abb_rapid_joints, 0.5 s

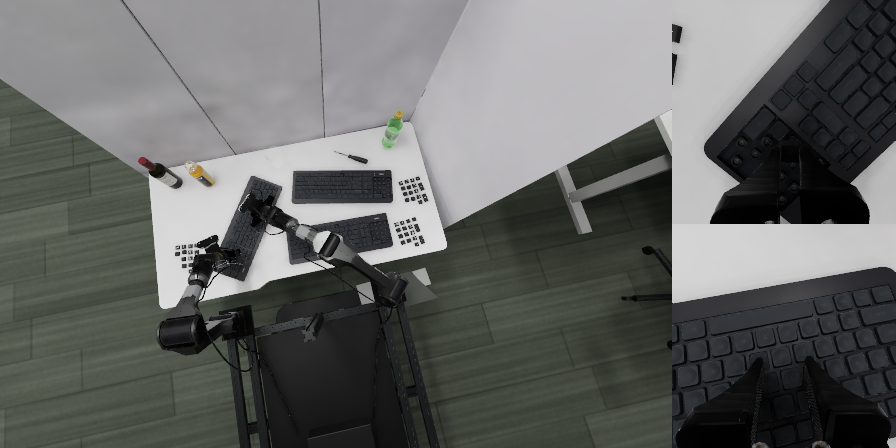R joints 49 150 -122 -4 32 4, 427 166 25, 42 45 -79, 74 -67 1, 30. L joints -5 83 -33 3 34 -19, 239 298 60, 15 2 -99, 25 -97 2, 14. Camera 49 -102 1230, 20 -4 -98, -19 -98 0
T_ROB_R: MoveAbsJ [49.0,150.0,-122.0,-4.5,32.3,4.4], vmax, fine, tool0;
T_ROB_R: g_MoveTo 30.4;
T_ROB_L: MoveAbsJ [-4.9,83.2,-33.4,3.0,33.6,-19.4], vmax, fine, tool0;
T_ROB_L: g_MoveTo 14.1;

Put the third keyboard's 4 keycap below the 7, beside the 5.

T_ROB_R: MoveAbsJ [49.3,151.1,-122.0,-4.4,32.5,4.4], vmax, fine, tool0;
T_ROB_R: g_MoveTo 31.3;
T_ROB_L: MoveAbsJ [10.0,89.1,-40.7,2.1,38.7,-29.6], vmax, fine, tool0;
T_ROB_L: g_MoveTo 8.8;
